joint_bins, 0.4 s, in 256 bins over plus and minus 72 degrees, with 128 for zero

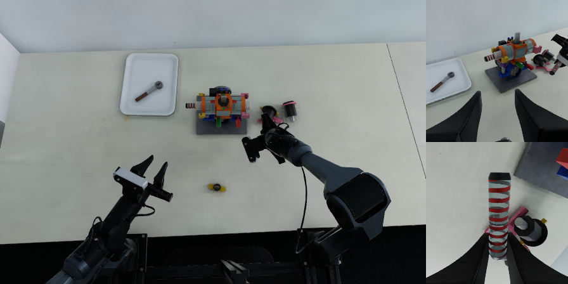R joints 33 99 -53 -31 29 -52, 341 -165 78, 46 -5 -89, 84 34 41, 17. L joints -38 36 -6 -33 -15 31, 219 177 209, 86 -45 -23, -46 -89 1, 42. Camera -5 42 993, 34 -2 -94, -3 -100 1

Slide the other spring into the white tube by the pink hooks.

118 128 124 97 115 174 0 128 128 128 128 128 128 107
